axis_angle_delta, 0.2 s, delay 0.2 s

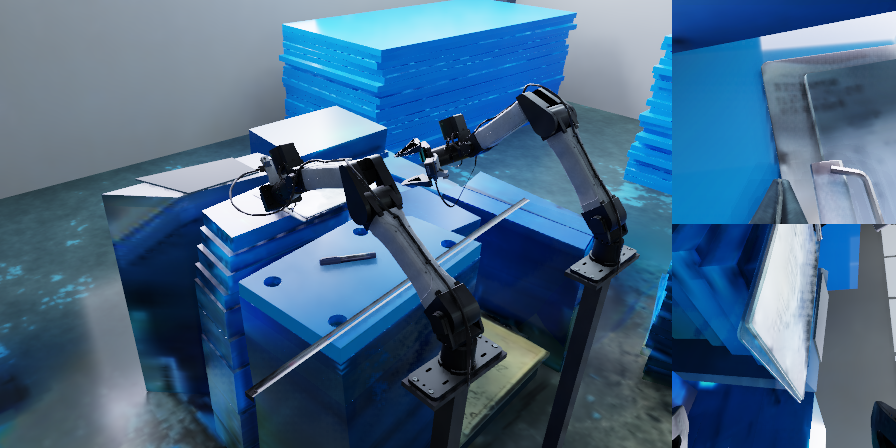R 564 -154 731, 50 81 -29, 24 19 95, 87. L 694 222 700, 79 -8 -61, -11 -99 -1, 0. Camera -460 954 1401, 67 -56 -49, -64 -77 0

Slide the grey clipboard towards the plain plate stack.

right position: 0.1 0.3 1.4; rotation: -0.16 -0.91 0.39 4.8; gripper: 8.7
left position: -0.7 -0.6 -0.7; rotation: -0.18 0.97 0.18 2.3
